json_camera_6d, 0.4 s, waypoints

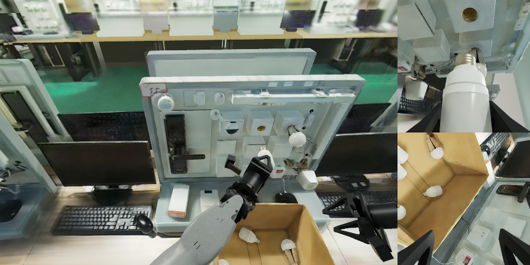R 376 246 549, -69 38 62, -56 -82 -12, 66. L 223 103 666, 60 -43 67, 18 -75 -64, 47. Base. Camera 980, 0 -77 -64
{"right": {"position": [0.376, 0.246, 0.549], "rotation": [-0.467, 0.430, -0.773, -0.559, -0.820, -0.119], "gripper": 0.066}, "left": {"position": [0.223, 0.103, 0.666], "rotation": [-0.783, -0.499, 0.371, 0.176, -0.750, -0.638], "gripper": 0.047}, "base": [0.000, 0.000, 0.000]}

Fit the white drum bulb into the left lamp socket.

{"right": {"position": [0.375, 0.247, 0.549], "rotation": [-0.466, 0.430, -0.774, -0.559, -0.820, -0.119], "gripper": 0.067}, "left": {"position": [0.259, 0.082, 0.687], "rotation": [-0.832, -0.448, 0.328, 0.171, -0.768, -0.617], "gripper": 0.032}, "base": [0.000, 0.000, 0.000]}
